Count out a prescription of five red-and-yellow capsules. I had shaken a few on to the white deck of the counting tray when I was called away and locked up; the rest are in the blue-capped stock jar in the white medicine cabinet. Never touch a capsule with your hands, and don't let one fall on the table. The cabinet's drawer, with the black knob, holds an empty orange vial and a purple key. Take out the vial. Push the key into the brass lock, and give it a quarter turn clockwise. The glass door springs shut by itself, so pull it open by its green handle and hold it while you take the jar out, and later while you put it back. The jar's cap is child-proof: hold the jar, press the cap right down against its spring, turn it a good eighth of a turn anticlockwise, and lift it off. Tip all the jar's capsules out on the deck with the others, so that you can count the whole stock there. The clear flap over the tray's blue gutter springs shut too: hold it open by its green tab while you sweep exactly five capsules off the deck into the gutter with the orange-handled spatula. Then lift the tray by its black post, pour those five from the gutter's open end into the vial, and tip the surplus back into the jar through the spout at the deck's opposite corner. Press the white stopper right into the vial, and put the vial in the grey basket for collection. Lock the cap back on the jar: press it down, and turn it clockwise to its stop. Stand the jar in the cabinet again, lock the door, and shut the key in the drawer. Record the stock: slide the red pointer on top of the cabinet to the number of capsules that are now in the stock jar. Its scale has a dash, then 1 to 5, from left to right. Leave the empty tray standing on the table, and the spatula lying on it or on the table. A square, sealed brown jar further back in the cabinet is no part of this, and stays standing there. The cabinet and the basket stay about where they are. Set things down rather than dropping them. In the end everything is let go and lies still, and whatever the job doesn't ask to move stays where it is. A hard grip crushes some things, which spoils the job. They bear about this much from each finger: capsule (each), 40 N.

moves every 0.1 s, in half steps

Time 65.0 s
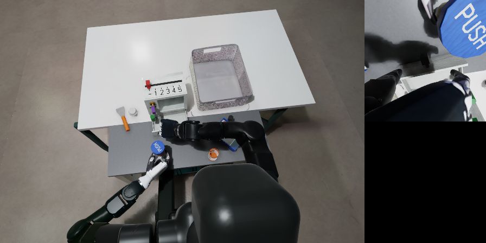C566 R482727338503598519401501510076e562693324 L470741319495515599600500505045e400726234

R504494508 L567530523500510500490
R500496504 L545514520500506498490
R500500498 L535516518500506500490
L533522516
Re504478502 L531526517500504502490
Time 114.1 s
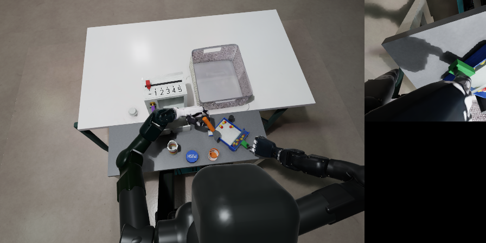C566 R588746327514592536403505523084e642667273 L524719347570552451558498581019e441714301

L486502491
L486502491496500498490
L486500491494500498490
L486498491496498496490
L492498494
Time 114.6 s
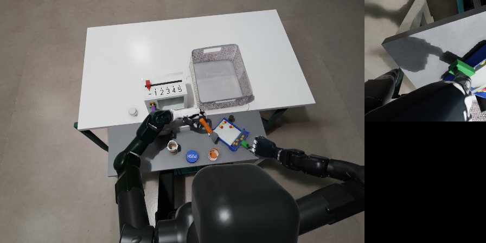C566 R588746327514592536403505523084e642667273 L521719345571550451558498582019e438716300

L496500496
hold
hold
hold
hold
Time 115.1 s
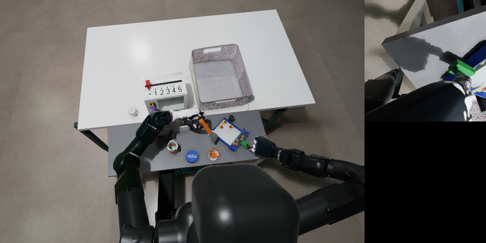C566 R588746327514592536403505523084e642667273 L520719345572549451557499582019e437716299

hold
hold
hold
R496492506 L480504497512504511490
R492482510 L460510492525506519490
R487478513 L450506492535506526490
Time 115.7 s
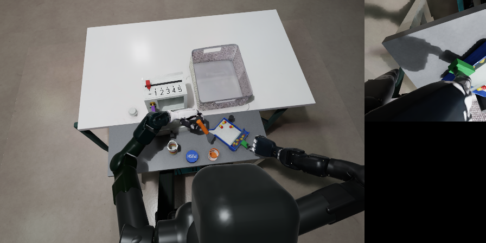C566 R588745327514592536403506524084e642667273 L516720344567559455559495581019e434715298

R485478517 L453500488535508526490
R481482517 L455494486535508528490
R477486517 L457490484535508528490
R475490519 L457484482535510526490
R475494519 L457482480535508526490
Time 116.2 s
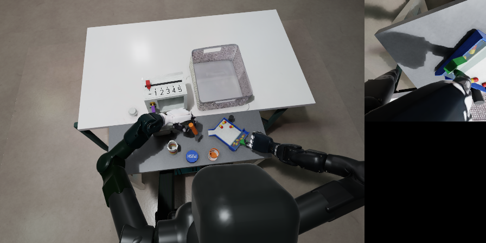C566 R584742331514592536403506524084e640666276 L506718340550582472566485574019e423708296

R479472517502494500496 L453482480535508528490
R485450513506492500500 L453482478535508528490
R470454533516486501481 L449484480535506526490
R454472548522482501482 L449484478533506526490
R460490532514486503493 L465492486519504517490
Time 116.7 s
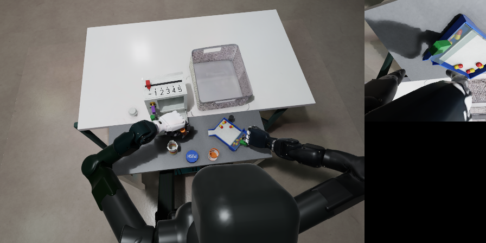C566 R577735337510589545401504515066e638665280 L496714334532595494573479565019e413701293

R456504534512488503488e484522537 L466496490517504515490e481494485
R452514544516486503487 L462496490523504517490e479496481
R448522544514484503494 L463496484523504517490
R448528542512482503500 L459500484521504517490
R448528550514482503500 L455502486523504519490
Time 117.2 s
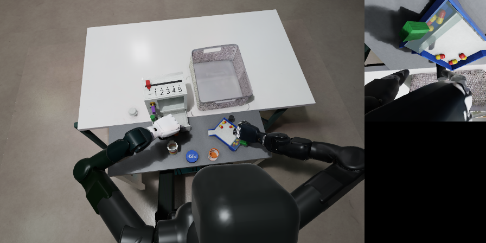C566 R567737347503582557400502503053e633670290 L488713331520598510578478559019e407698288

R452528550512486503500 L455504488521504519490
R462528544508490500500 L445508485525504521490
R472524543508492500500 L435510485531506525490
R480518537506494502500e485534519 L425520483533506528490
R487514527504494502500e489530514 L423524482531504527490
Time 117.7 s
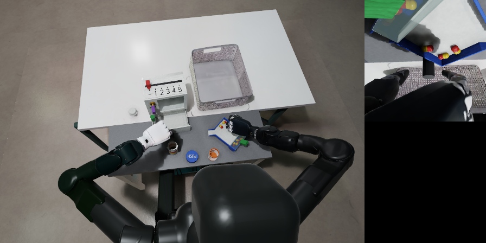C566 R560741358497577564400500495053e627676298 L474714329503593536584479549019e397695277

R493514512 L421534482529504525490
R498510502 L421540486527504525490e458510412
R498504498 L443536487515500519490e475508437
L446540490513500517490
L442540495521504519490
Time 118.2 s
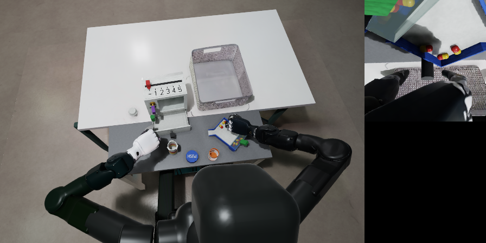C566 R560743359497577564400500494053e627678299 L461720327490582556589483541019e389696261

L444542491515502517490
L442550491513500517490
L438552497519502519490e485496441
L440554497513500519490e486492449
L440560497511498519490
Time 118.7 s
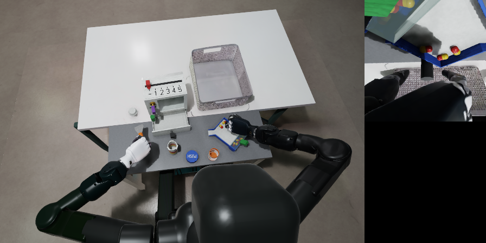C566 R560743359496577564400500494053e627678299 L448729327481569570593489536019e386697248

L444560503517500519490
L446562502515500517490
L450570500515500515490
L452572504517500517490
L456574504515500515490
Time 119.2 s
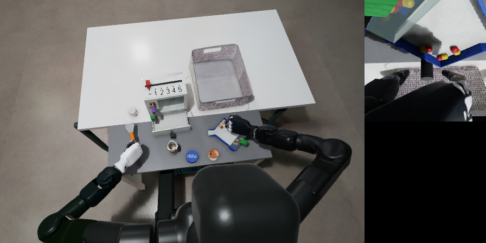C566 R560743359496577564400500494053e627678299 L436741330473550582594497533019e387702239

L466576504517502515490
L472580507521502517490
L480570503515500513490
L494558498
L500544498e527546485
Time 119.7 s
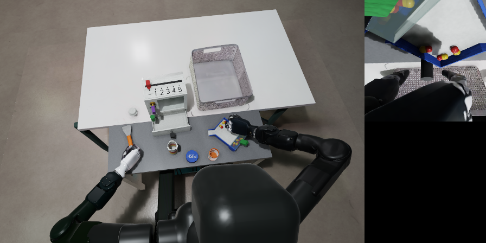C566 R560743359496577564400500494053e627678299 L430756331470537588595503531019e391713236

L504530500e525540485
L502526498
Re502510496 L500516498498500500534
Re502510496 L500508500498500502534
L500504500500500502523
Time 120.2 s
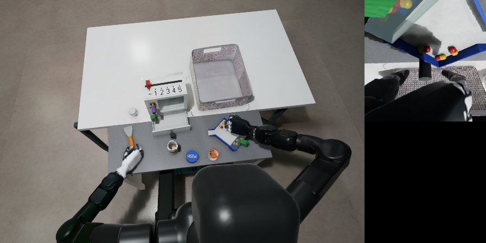C566 R559743358495577563400500493053e627679298 L431759331470537588595502531040e394717234

L500504500500500502506
hold
hold
hold
L500476500
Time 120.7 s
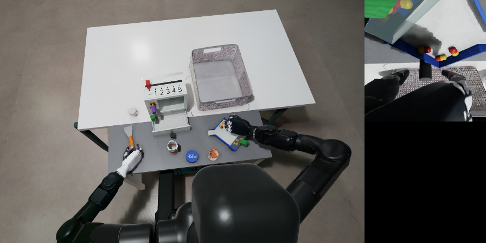C566 R559743358496577563400500493053e627679298 L431759331470537588595503531041e394717235

L500448502
L501432522496496498510e485476511
L496432542494492498510e491482530
L500448538498494496507
L504460548500494498511
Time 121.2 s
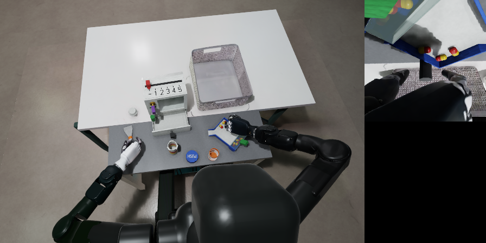C566 R559743358496577563400500493053e627680298 L431747337467541585593502535050e392714239

L499472564494490498511
L504466578494490496508
L507470556500494496500
L507474558500494496507
L503486566494492496507e507480570
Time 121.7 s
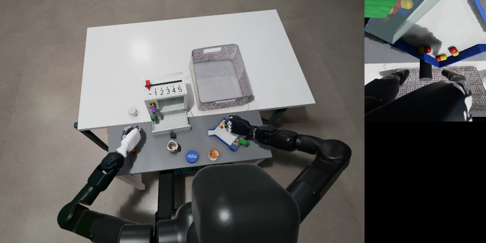C566 R559743358496577563400500493053e627680298 L431743350462547580590502543058e394714251

L504482580494490496505e510474587
L505476560
L503480560498496498500
L501498562494494496500
L501500564494492496500
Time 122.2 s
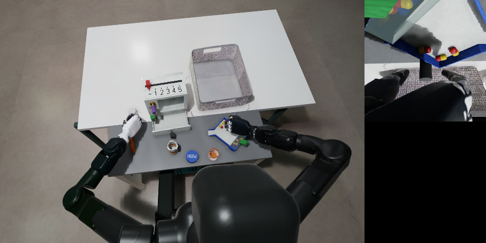C566 R559743358496577563400500493053e627680298 L430742365457551574587503549060e397711265

L508496554496494496500e516476555
L504504540e510474545
L497506532
L493508524500498498500
L499512518
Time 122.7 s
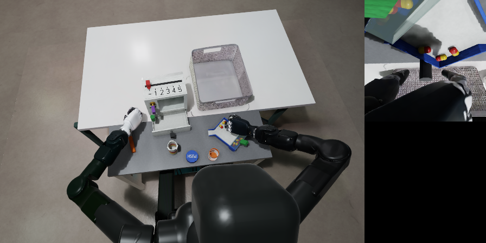C566 R559743358496577563400500493053e627680298 L429745372456554572586503551060e400708273

L501508514
L501506514500498498500e503488516
L499506514e503486518
L497504514
L495504512
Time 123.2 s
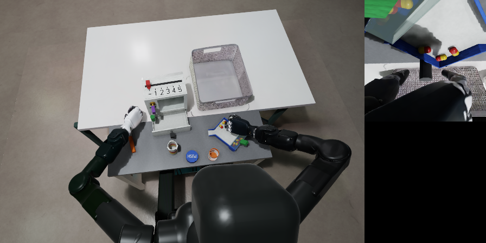C566 R559743358496577563400500493053e627680298 L429747375456554571586502552060e401707276

L500502508
L502500504
hold
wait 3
R497506512 L500508506
R497510520 L498518510
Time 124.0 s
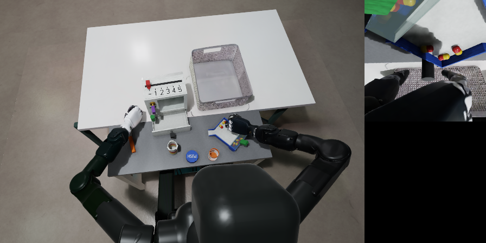C566 R560743360497577564400501495053e627680299 L429748376456554571586502551060e402708277

R495510520 L498522510
R491510514 L500518508
R491508514 L500514508
R492508510 L500510506
R492508510 L500510506498500500500
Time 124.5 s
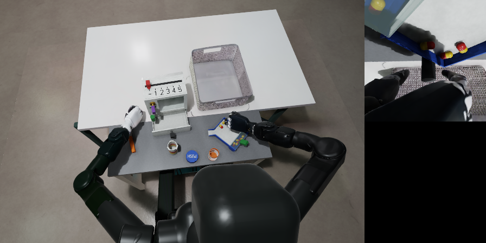C566 R560745364497577564400501494053e625681301 L428752378456555571586502552060e404709278

R494508510 L500510508
R494506508 L500508506
R494504504498500500460 L502506502500500500460
R494502500498500500460 L502504500500502502460
R494500498500500502473 L500502500500502502460
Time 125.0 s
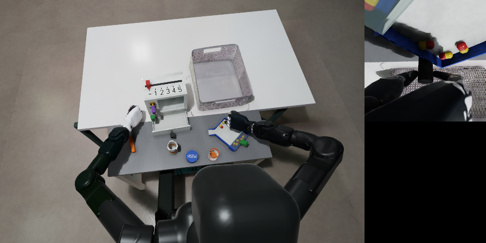C566 R560746366497577564400501494022e624682302 L428753379456555571586502551040e405710279

R496502498500500502482 L500502500500500500465
R496500500500500500482 L500502500500500500465
R496500500500500500482 L500502500500500500465
hold
hold
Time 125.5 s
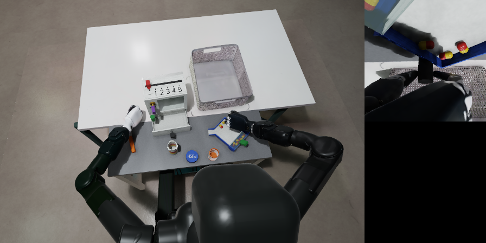C566 R559746366497577564400501494022e624682302 L428753379456555571586502551040e405710279

hold
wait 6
R500470500 L500476498498498496490
R500440498 L500452498494498492490
R484422491500498500490 L504450490493496486490
R472418489502500498490 L496450490493490482490
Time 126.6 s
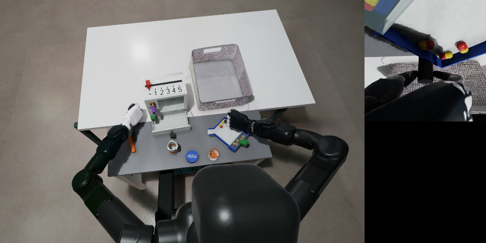C566 R557738363498579561400501495023e624677301 L430748378460562567585497553040e403707279

R463426482500500498490 L501466484491488480490
R451438474 L505470480491488480490e480472493
R445446469502496498490 L507470478493490480490e478470491
R440452461500494500490 L503468478493490484490
R453462476 L499474486496492490490
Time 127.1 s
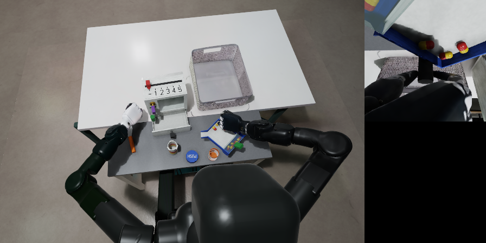C566 R547728355499581559400503494023e621670303 L432742373465573558578488561040e400703277

R451468476502496502490 L503474484495492488490
R447474470500498500490 L507474478491490482490
R432472459498494502490e471502525 L509468474491490480490
R445476469500494502490e479506519 L503478482495492488490e484478491
R447486468 L503480482495492488490e484476493
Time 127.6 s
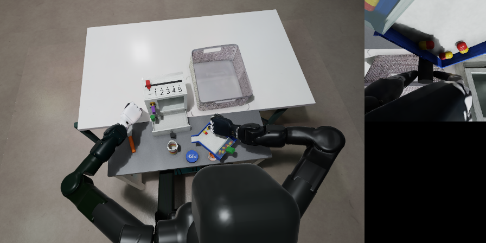C566 R535722348498581559400503493023e616669308 L434737369472582551571482568040e398701275

R446496461498496502490 L505478476491492486490
R432494453498494504490 L509468474491492482490
R448494466 L505474484495494488490
R446498465 L503476482493492486490
R442500463500498502490 L509476474489490479490
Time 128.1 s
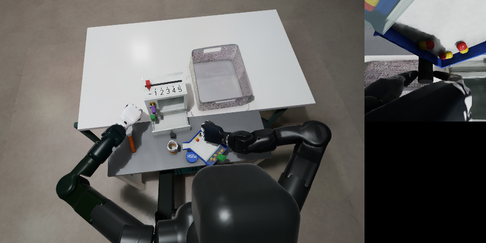C566 R524723340498582557400502493023e607672313 L437733363481589542564479574040e395698274

R434502455e444546534 L509468474489492479490
R436500457498496504490e447554530 L511468468485492477490
R440504457496496504490 L514466465483490471490
R452504464 L516462465483490469490
R459496474e463542514 L512466462481492469490
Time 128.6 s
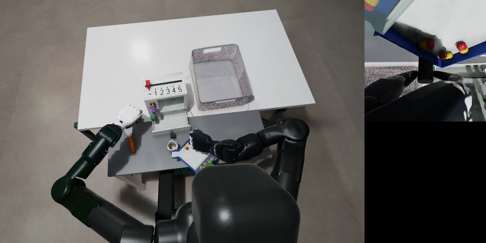C566 R512723331497583556400502492023e595679320 L442725356502596527553476581040e393695271

R476494489e484546505 L512468464479494469490
R488500493 L510470466479494469490
R498504498 L511472468481494469490
L509476470481496469490
R498496502e502522498 L509482470479498467490
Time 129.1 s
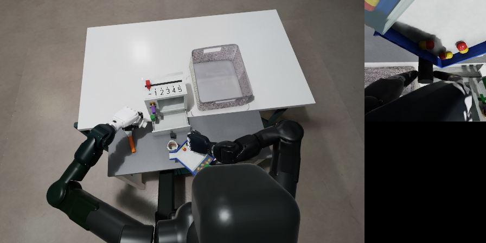C566 R510723330496583556400501491023e594684320 L447719348530595510543477587040e391694268

Re502526498 L507484472479500467490
L505488474481500467490
L505490476481500467490
L503496478481502467490
L503498480481502467490
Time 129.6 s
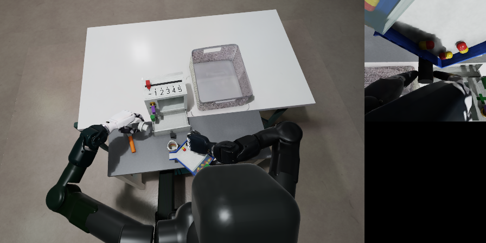C566 R510723330495583556400500491023e594687320 L448716343556583495538480591040e391696265

L503502482482502465490
L507504482484502463490
Re502514498 L505510486484502463490
Re502514498 L503512486484504463490
L500516490484502463490
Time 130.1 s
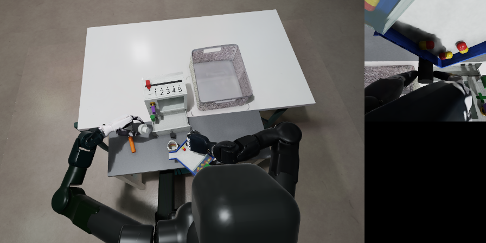C566 R510723330495583556400500491023e594689320 L449717339578560483534482592040e393703264

L498516492484500461490e526558497
L498518492484500461490e532566497
L500518494486500459490
L500520494486500459490
L498518494486498461490
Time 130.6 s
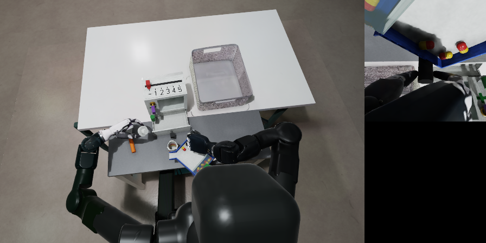C566 R510723330495583556400500491023e594689320 L448721338593529477528484595040e399715263

L500514492484496463490
L503512488482496463490e535554486
L503508484483498467490e533550481
L507500484485496469490
L505498484487498475490
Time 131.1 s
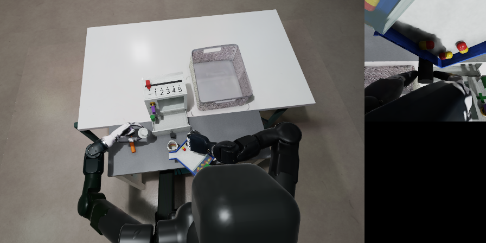C566 R510723330495583556400500491023e594689320 L449723336598500478522491597040e405724260

L503498488493500486490
L500498494496500494490
L500494498
L500492498
L500494498
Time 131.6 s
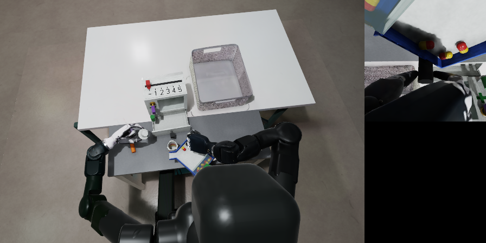C566 R510723330495583556400500491023e594689320 L449723335598496479521493597040e405726259

L498494498
L498496498
hold
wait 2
R498504502494494506490
R496506504490488510490
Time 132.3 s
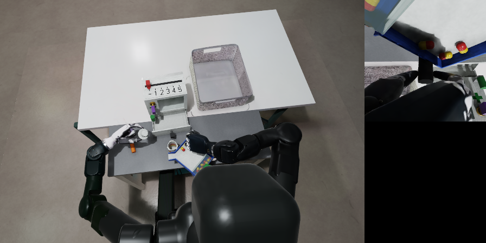C566 R509723329491584554401498487023e595690319 L449723335598495478521493597040e405726259

R507512512483494515490
R515516517477500519490
R517518515477504515490
R517518515481504511490
R512514511483502511490
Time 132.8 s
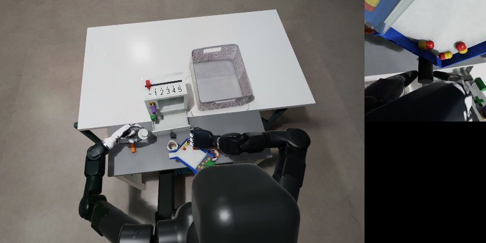C566 R510726332479589540402483486023e603694315 L449723335598495479521493597040e405726259

R512510509485502511490
R512508509485502511490
R510506506483502511490
R510504508483502511490
R510502508485502513490
